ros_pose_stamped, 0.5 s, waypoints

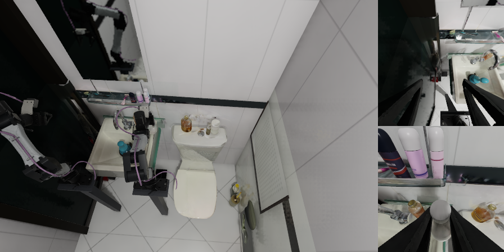R 388 -170 335, 92 7 -37, 8 -100 1, 28. L 217 324 494, 74 0 -67, 0 -100 0, 72. Camera -338 -482 1302, 56 4 -83, 7 -100 0
right_pose: {position: {x: 0.3877, y: -0.1696, z: 0.3348}, orientation: {x: -0.828, y: -0.037, z: -0.559, w: 0.019}}
right_gripper: {position: 0.0283}
left_pose: {position: {x: 0.2170, y: 0.3244, z: 0.4940}, orientation: {x: 0.914, y: 0.002, z: 0.406, w: 0.001}}
left_gripper: {position: 0.0721}

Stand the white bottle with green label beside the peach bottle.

right_pose: {position: {x: 0.4054, y: -0.1240, z: 0.3312}, orientation: {x: -0.823, y: -0.054, z: -0.564, w: 0.033}}
right_gripper: {position: 0.0000}
left_pose: {position: {x: 0.2170, y: 0.3242, z: 0.4940}, orientation: {x: 0.914, y: 0.002, z: 0.406, w: 0.002}}
left_gripper: {position: 0.0712}
